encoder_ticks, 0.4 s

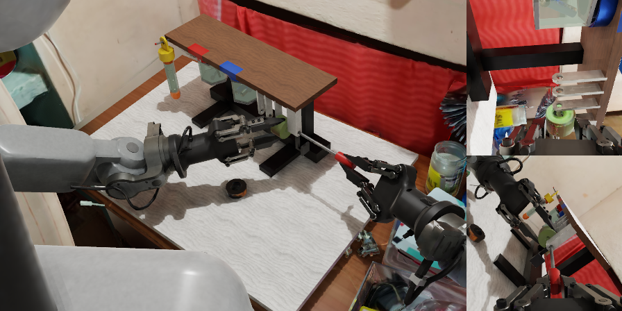R joints 44 -22 -106 123 8 21 1, 438 -245 159, 79 59 -16, 46 -40 79, 15. L joints 160 59 -91 -83 -157 14 41, 516 -137 158, 23 -97 10, -9 8 99, 35. Camera -123 -199 736, 69 16 -70, 12 -99 -12
2552,1799,837,3452,2139,2283,2061,15,3871,2717,1007,1105,264,2206,2520,35

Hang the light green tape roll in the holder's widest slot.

2552,1799,837,3452,2139,2283,2061,0,3873,2730,1003,1122,256,2210,2518,28
